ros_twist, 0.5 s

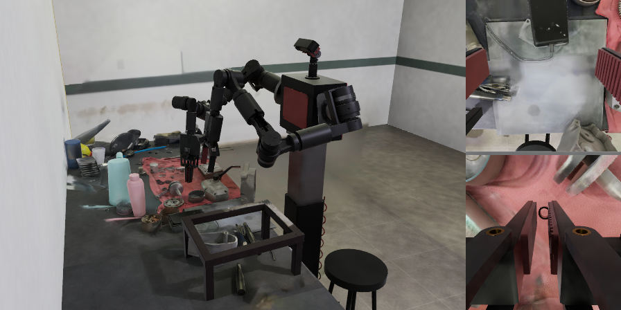R 518 -90 71, 10 11 -99, 70 -71 -1, 10. L 521 234 249, 16 0 -99, 0 -100 0, 86. Camera 937 1676 851, -32 -88 -34, -94 34 0

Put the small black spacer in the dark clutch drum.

right_twist: {linear: {x: -0.041, y: 0.157, z: 0.004}, angular: {x: 0.00, y: 0.00, z: 0.00}}
right_gripper: {position: 0.004}
left_twist: {linear: {x: 0.000, y: 0.000, z: 0.000}, angular: {x: 0.00, y: 0.00, z: 0.00}}
left_gripper: {position: 0.086}
